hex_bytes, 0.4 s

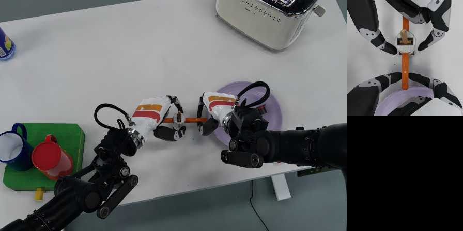R 62 885 339, -43 90 -6, -2 5 100, 9, tips -8 116 202, -9 149 204, -16 119 145, -37 124 145, -55 128 144. L 16 884 340, 70 71 0, 4 -4 100, 39, tips -16 114 185, -12 181 186, 1 134 131, 21 141 129, 39 150 128. Camera 948, 0 93 37, 100 0 0

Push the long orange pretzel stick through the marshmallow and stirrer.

8067FC7FD800800800FFF8008008008008008008008008008008008008008008007C27F468D80F7FE7F87838007EE8027FE811804800800800800800800800800800
